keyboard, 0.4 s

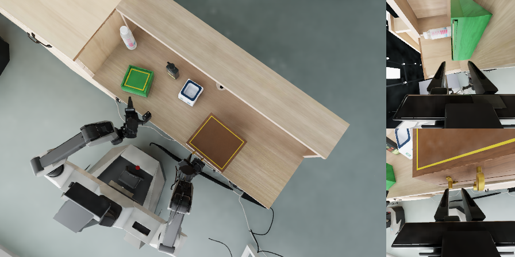R 4 1422 23, 27 66 70, 71 36 -61, 26. L -311 1423 310, -6 21 98, -8 97 -22, 49. Camera 1499, 0 99 12, 100 0 0

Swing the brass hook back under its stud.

R> a4 r16 s14 k1 z30
